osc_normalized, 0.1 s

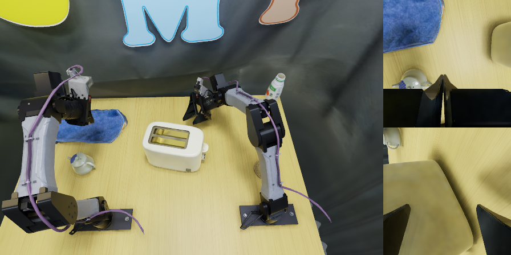R 400 -24 93, -1 85 -52, 30 -50 -81, 86. L 292 326 265, 59 -17 -79, -23 -97 4, 0. Camera -169 -14 923, 53 -2 -84, -3 -100 0

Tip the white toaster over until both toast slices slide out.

[0.011, -0.067, 0.001, 0.038, -0.104, 0.013, -0.99, 0.014, -0.033, -0.052, -0.026, -0.063, -0.068, 1.00]
